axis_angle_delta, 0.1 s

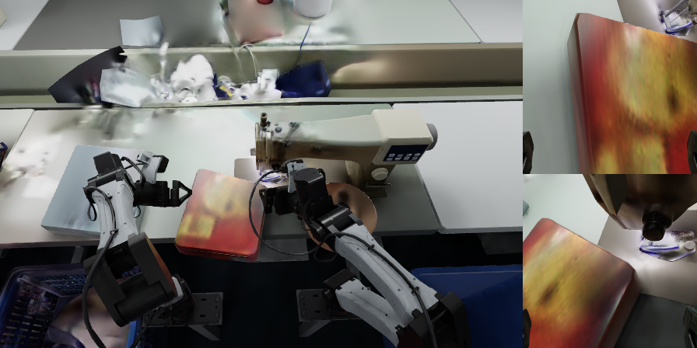R 267 -58 180, 69 43 -58, 32 -90 -29, 98. L 282 235 161, 47 -48 -74, -29 -88 39, 98. Camera -147 8 881, 56 -2 -83, -3 -100 1

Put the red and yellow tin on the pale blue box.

right position: -1.9 1.7 -1.8; rotation: 0.97 -0.04 0.25 5.0
left position: -0.2 -0.6 -0.6; rotation: -0.64 -0.67 -0.36 7.1
